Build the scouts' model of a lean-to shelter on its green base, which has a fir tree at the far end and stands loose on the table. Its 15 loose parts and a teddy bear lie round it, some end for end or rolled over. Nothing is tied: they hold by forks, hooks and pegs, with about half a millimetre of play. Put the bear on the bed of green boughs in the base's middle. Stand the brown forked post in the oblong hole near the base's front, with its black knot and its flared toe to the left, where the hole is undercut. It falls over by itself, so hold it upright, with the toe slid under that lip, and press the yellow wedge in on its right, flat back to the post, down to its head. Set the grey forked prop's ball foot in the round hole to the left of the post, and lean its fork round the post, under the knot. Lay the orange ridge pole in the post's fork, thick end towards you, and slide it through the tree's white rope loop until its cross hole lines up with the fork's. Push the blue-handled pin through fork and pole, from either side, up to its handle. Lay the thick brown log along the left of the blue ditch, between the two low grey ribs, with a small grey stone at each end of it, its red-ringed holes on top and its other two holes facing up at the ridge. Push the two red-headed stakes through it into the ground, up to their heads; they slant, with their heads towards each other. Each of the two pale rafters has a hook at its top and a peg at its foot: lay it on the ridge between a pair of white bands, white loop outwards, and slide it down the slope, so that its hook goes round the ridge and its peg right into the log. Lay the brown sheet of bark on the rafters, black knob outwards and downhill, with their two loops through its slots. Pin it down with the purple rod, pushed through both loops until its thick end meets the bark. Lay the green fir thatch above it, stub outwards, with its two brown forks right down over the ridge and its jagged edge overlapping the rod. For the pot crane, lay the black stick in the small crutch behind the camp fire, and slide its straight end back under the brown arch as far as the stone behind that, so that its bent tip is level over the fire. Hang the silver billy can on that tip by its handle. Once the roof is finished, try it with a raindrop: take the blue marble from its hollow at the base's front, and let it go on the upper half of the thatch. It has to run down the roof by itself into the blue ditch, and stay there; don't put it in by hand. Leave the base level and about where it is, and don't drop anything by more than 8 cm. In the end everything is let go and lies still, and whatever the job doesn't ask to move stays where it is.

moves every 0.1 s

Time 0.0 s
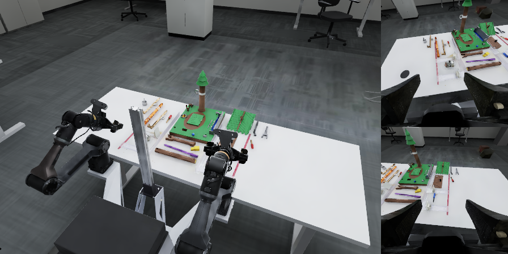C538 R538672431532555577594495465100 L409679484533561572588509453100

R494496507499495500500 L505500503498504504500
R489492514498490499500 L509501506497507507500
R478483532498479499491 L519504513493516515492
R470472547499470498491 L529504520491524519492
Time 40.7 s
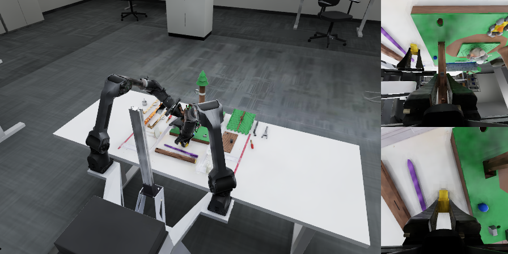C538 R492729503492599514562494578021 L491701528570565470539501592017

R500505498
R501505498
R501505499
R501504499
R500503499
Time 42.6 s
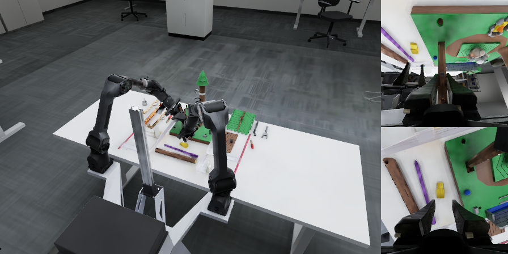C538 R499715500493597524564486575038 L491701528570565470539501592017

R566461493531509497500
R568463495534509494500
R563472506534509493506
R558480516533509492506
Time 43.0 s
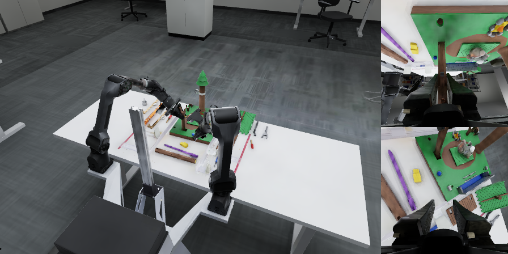C538 R520705499502583555570459559042 L491701528570565470539501592017

R539489522527505495505
R517494519519500501500
R499500520516494507500
R476514512509486518500
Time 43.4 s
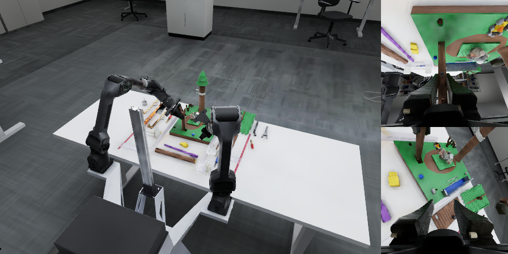C538 R526704505501569573570447549045 L491701528570565470539501592017

R460523505504480525500
R448528487495478532500
R444528473488477534500
R453523467485481530500
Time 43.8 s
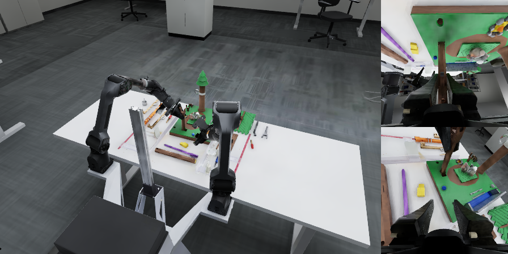C538 R510714502463566565569473567045 L491701528570565470539501592017

R461519467484484525500
R472515481489490516500
R479513494494495509500
R487508503498498504500
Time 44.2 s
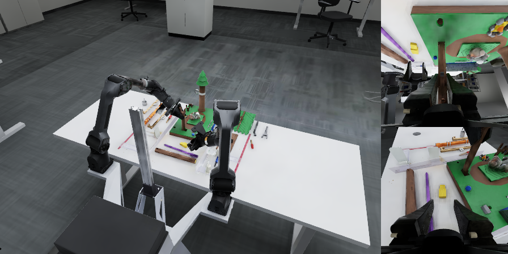C538 R501720496445566551564495577045 L491701528570565470539501592017

R491504506
R496500506
R499498505
R500497505
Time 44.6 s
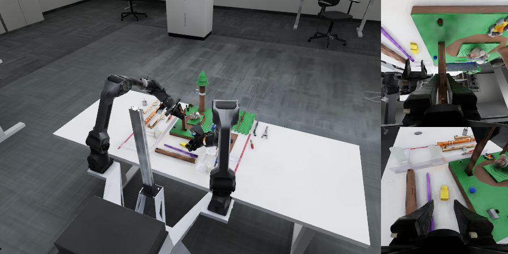C538 R499722496444566550563496577045 L491701528570565470539500592017

R500497504
R500497504
R500497504
R500497503
R500498502
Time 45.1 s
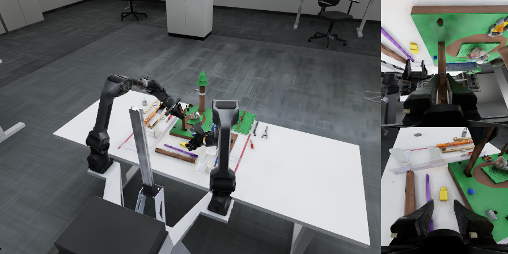C538 R499721497443565551564495577045 L491701528570565470539501592017

hold
hold
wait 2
R495505504
R490509507
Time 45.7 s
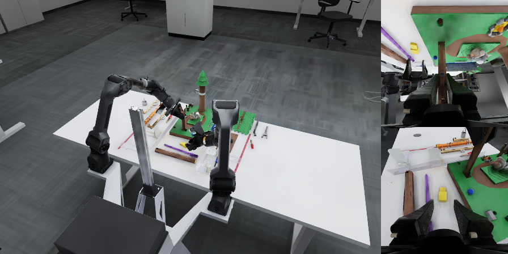C538 R499722498444565551564495577045 L491701528570565470539500592017

R489511509501500500500
R489510507
R491508506
R493506505
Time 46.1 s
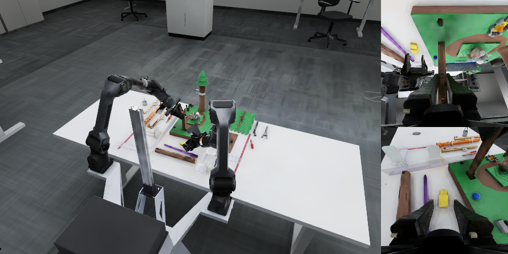C538 R495725500443564551564495577045 L491701528570565470539500592017

R494505505
R494505505
R495504503
R496504502
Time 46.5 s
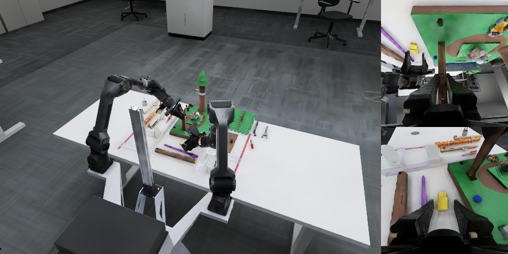C538 R494727502444564552564494577045 L491701528570565470539500592017

R496504502
R497503502500500500484
R498502501500500500484
R499501500500500500491
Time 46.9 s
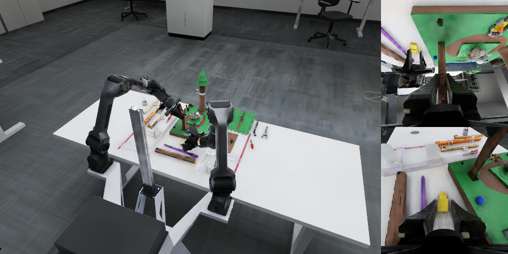C538 R493727502444564552564494577030 L491701528570565470539500592017

hold
hold
hold
R499500499500500500471
R499500499500500500471
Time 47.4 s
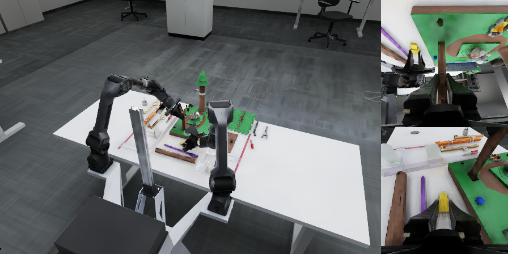C538 R493727502444564552564494577022 L491701528570565470539500592017

R500500499500500500480
R500500499500500500480
R500500499500500500480
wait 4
R501489499
R502478498499501500490
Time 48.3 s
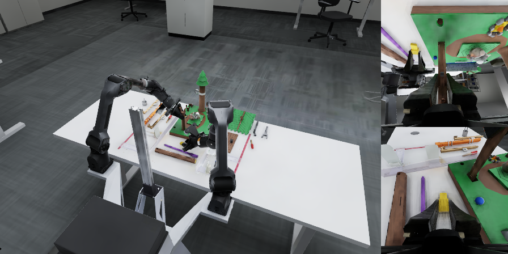C538 R493726503443564553564494576022 L491701528570565470539500592017

R512463495495508500490
R523456492491514499490
R541453487488526500490
R556454485488536501490
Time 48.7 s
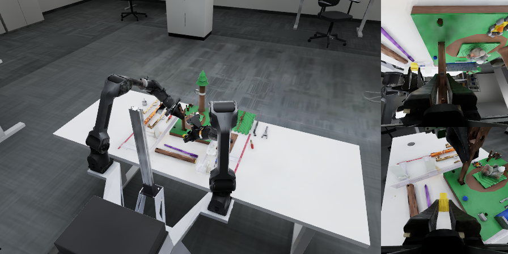C538 R499710500451567557576500565021 L491701528570565470539500592017

R563459492490544504490
R566464500493547506490
R565471508495547508490
R564475512496548511490
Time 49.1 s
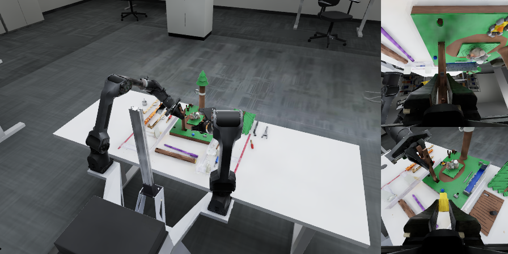C538 R517698499477569569597510523021 L491701528570565470539500592017

R560482513495548514490
R556484514495547515490
R550490512494545517490
R544495508492544519490
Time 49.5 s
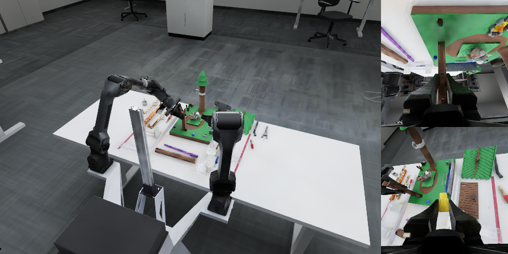C538 R533694502500571570593527473021 L491701528570565470539500592017

R533503503490542522490
R525510498487540524490
R512515495485537526490
R502517493484534528490
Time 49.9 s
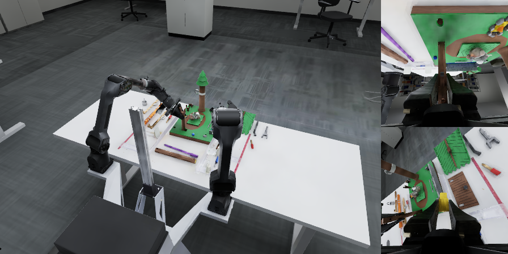C538 R540697502508581558562542433021 L491701528570565470539500592017

R488518494482531530490
R479517496482529532490
R466515501481527535490
R457513505481524536490
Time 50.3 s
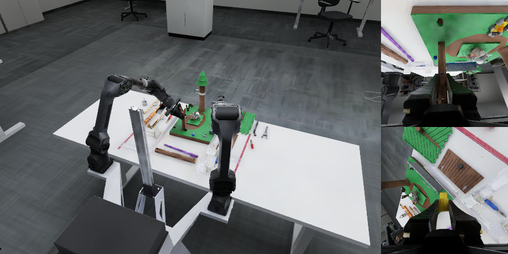C538 R532703502493590542521542412021 L491701528570565470539500592017

R448511513480521537490
R442510519480520538490
R437511530479518538490
R435513539479516539490
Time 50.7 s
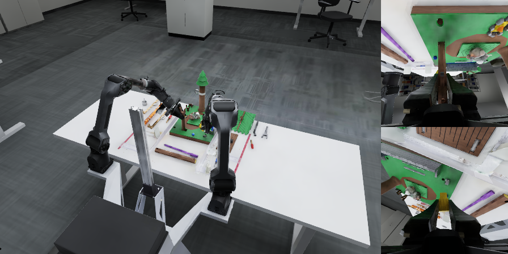C538 R514707511464589529486525404021 L491701528570565470539500592017

R442517540481513534490
R450519537483511529490
R462516526486507521490
R471511517489505515490
